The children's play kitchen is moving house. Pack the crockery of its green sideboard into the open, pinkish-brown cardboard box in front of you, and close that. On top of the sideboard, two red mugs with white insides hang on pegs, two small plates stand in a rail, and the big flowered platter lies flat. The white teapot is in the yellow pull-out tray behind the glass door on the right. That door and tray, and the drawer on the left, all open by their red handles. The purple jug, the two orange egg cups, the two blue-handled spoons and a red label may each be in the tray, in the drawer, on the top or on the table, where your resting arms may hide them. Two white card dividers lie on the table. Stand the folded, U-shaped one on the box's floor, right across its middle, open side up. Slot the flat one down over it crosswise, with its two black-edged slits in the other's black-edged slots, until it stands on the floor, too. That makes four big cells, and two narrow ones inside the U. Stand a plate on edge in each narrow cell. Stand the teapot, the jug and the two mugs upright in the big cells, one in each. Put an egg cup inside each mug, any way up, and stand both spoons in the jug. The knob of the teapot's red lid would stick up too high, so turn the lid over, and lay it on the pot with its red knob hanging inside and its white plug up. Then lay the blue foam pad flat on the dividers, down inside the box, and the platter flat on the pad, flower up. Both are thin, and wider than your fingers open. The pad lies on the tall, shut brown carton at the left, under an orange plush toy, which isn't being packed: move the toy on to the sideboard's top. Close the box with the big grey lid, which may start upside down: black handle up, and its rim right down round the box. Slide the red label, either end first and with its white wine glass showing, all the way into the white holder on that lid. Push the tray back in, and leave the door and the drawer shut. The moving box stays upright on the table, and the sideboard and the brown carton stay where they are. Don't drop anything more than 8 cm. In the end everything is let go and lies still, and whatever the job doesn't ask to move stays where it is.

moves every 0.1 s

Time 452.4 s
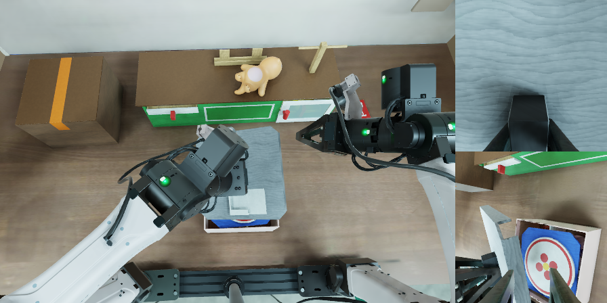C569 R543625307437572529577562513021 L510645291539588528592461494020

R544532488517491474500 L507514496489498516490
R544531488516490473500 L507515496488498516490
R544531487514489472500 L506515498488498516490
R544530487512489472500 L506515499488499516490
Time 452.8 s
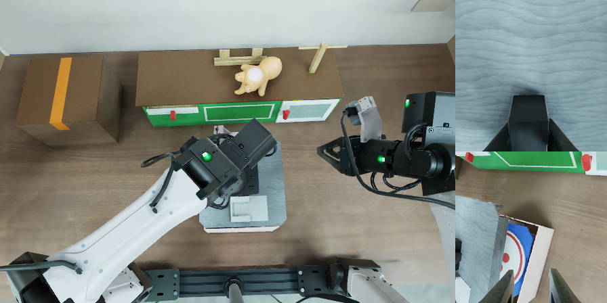C569 R554630302451578539587540529021 L511650289520597513598480499020

R532526492507492479500 L505510500493499510490
R529525492505492479500 L504508500494499510490
R529524491503492480500 L501506499493499511490
R529523491503493480500 L502508500493500511490
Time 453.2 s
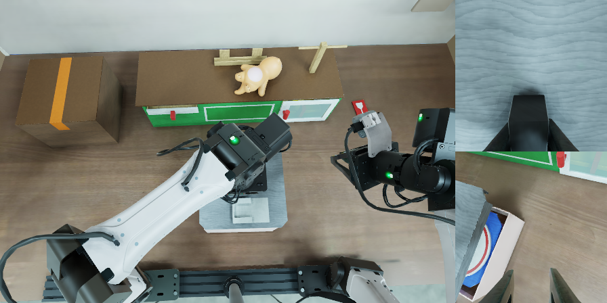C569 R562634299462581544590521539021 L512653288509600504600491501020

R526521492502494482500 L502514501495500507490
R522520493500495485500 L501514501498500504490
R519519495498496487500 L500513500499500503490
R517518495497497489500 L499515499498500503490
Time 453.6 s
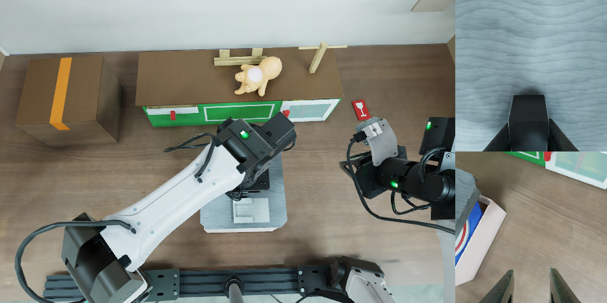C569 R566635297469583546589509544021 L513655289506600501600494501020

R515518495497498490500 L498518499498500504490
R515518495497498491500 L497520497497500504490
R515517495497498491500 L496520497497500504490
R514517495497498491500 L496519497498500504490
